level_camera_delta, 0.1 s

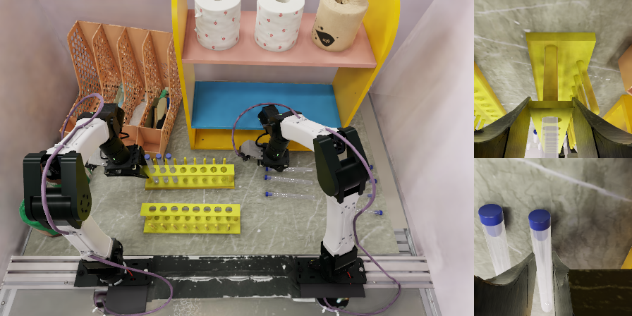R 176 928 528, -9 100 -1, 1 1 100, 13. L -257 863 471, 13 99 0, -3 1 100, 37. Camera 942, 3 85 52, 100 -4 0

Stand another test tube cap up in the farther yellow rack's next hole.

R479458498504504512487 L500500500500500500481
